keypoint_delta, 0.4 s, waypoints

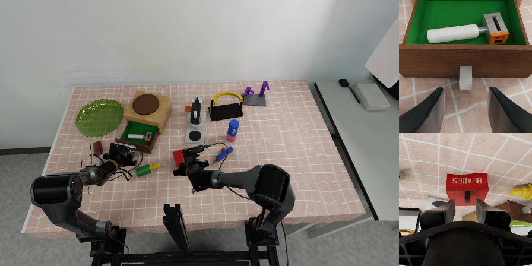R -46 865 416, -21 76 61, -95 -1 -32, 34. L -320 893 481, 20 64 74, 97 -1 -26, 39. Camera 950, 0 83 55, 100 0 0

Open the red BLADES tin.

R489527522502501502494500499 L499500498503502497494502499
